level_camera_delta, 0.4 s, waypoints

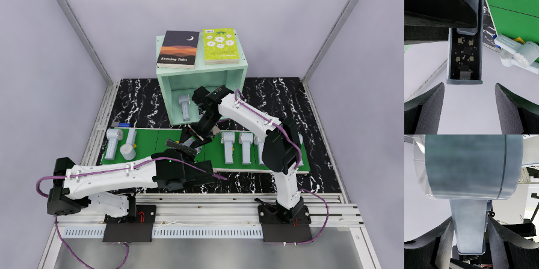R -74 645 325, -56 70 -44, 66 5 -75, 38. L -129 603 299, -11 65 75, -40 66 -63, 58. Camera 853, -1 86 51, 100 1 0

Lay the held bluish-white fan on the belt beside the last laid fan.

R539547532531472477462 L447520531489467473501
